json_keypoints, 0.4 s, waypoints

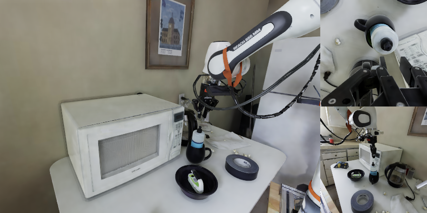R 457 -166 286, 13 -8 -99, 57 82 1, 29. Camera 173 548 544, 59 -76 -28, -78 -62 4
{"arm": {"points": [441.3, -156.8, 404.7, 443.3, -186.2, 285.9, 470.9, -146.1, 286.4]}}

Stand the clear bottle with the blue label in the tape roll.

{"arm": {"points": [450.6, -156.4, 347.1, 430.4, -210.8, 229.4, 490.8, -123.3, 226.6]}}
